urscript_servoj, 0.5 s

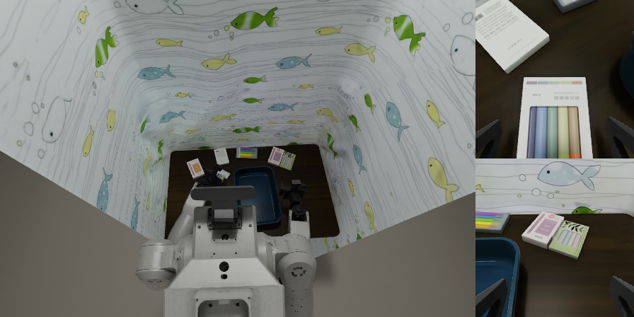R joints 34 -8 -15 126 -12 -25 8, 423 -341 157, 93 0 -36, 1 -100 1, 89. L joints -6 14 -21 -106 1 49 13, 519 54 50, 61 -38 -70, -53 -85 -1, 89. Camera -90 -28 1421, 47 -2 -88, -3 -100 1
servoj([0.5911, -0.1477, -0.2595, 2.2025, -0.2036, -0.4344, 0.1415]) # right
rq_move(3) # right
servoj([-0.1004, 0.2480, -0.3623, -1.8538, 0.0225, 0.8524, 0.2287]) # left
rq_move(2) # left

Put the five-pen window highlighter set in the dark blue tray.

servoj([-0.0897, 0.2373, -0.3662, -1.8147, 0.0255, 0.8247, 0.2279]) # left
